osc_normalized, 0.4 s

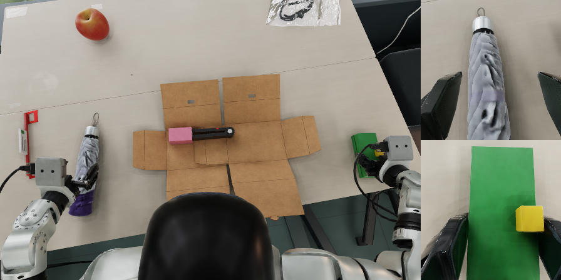R 247 -418 19, 63 0 -78, 3 -100 2, 52. L 202 311 86, 79 -3 -61, -4 -100 -1, 70. Camera 76 3 671, 31 0 -95, 0 -100 0

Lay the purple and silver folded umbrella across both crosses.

[0.000, 0.000, 0.000, 0.000, 0.000, 0.000, 0.02, -0.041, 0.062, -0.015, -0.023, 0.008, 0.038, -0.71]
